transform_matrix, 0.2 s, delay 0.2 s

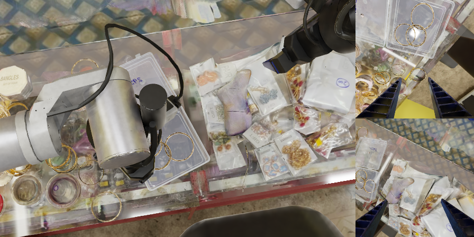R 455 -219 201, 30 32 -90, 51 -85 -13, 103. L 299 107 144, 0 0 -100, -83 -56 0, 52. Camera 134 40 966, 27 -5 -96, -16 -99 0
right matrix: 0.804 0.512 0.302 0.455 0.420 -0.849 0.322 -0.219 0.421 -0.132 -0.897 0.201; gripper: 0.103
left matrix: 0.558 -0.830 -0.001 0.299 -0.830 -0.558 0.002 0.107 -0.002 -0.001 -1.000 0.144; gripper: 0.052

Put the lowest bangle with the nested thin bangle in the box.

done
